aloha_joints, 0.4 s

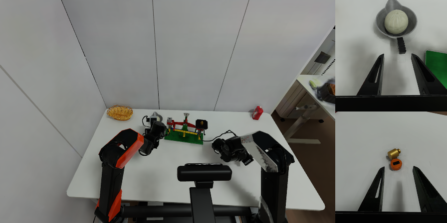R joints 29 118 -56 39 -66 103, 298 -341 46, 36 -84 -40, -92 -38 -1, 40. L joints -31 116 -48 -32 28 -19, 426 183 59, 86 9 -50, 9 -100 -1, 42. Camera -125 74 773, 70 4 -71, 5 -100 -1
[-0.541, 2.024, -0.842, -0.563, 0.496, -0.330, 0.47, 0.502, 2.065, -0.975, 0.680, -1.148, 1.789, 0.44]

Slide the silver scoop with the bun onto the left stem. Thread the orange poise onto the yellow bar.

[-0.534, 2.021, -0.844, -0.584, 0.494, -0.330, 0.46, 0.502, 2.065, -0.975, 0.680, -1.148, 1.789, 0.44]
